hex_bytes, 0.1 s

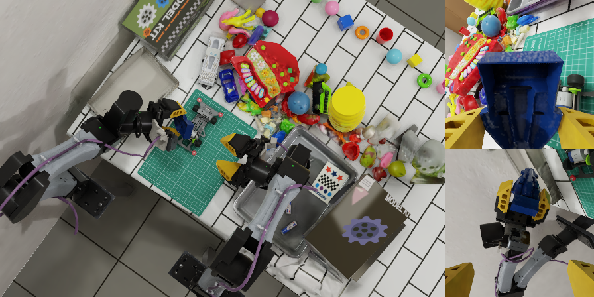R 17 1241 110, -85 25 47, -11 78 -62, 76. L -99 1311 198, 87 49 8, -26 58 -77, 55. Camera 1422, 1 100 10, 100 -1 0

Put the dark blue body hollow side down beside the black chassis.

80080080080080080031683C83184A8218B1833DB3
